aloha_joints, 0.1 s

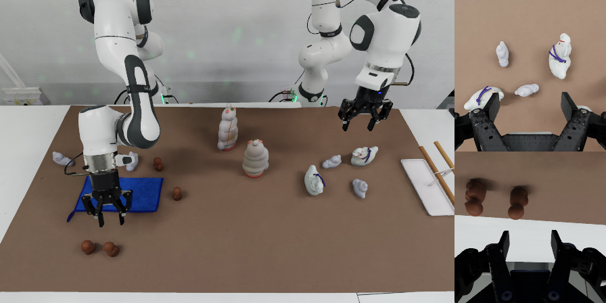R joints 22 21 -15 -116 47 178 138, 741 -373 117, 67 6 -74, -10 99 -1, 57. L joints 17 -27 -23 -132 -13 122 6, 492 395 261, 25 0 -97, -1 -100 0, 79. Camera 1036 -40 875, -59 2 -80, 1 100 2
[0.298, -0.471, -0.405, -2.305, -0.219, 2.133, 0.111, 0.90, 0.380, 0.363, -0.264, -2.022, 0.824, 3.107, 2.412, 0.64]

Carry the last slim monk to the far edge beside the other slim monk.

[0.298, -0.471, -0.405, -2.305, -0.219, 2.133, 0.111, 0.89, 0.344, 0.181, -0.213, -2.166, 0.832, 2.963, 2.215, 0.65]
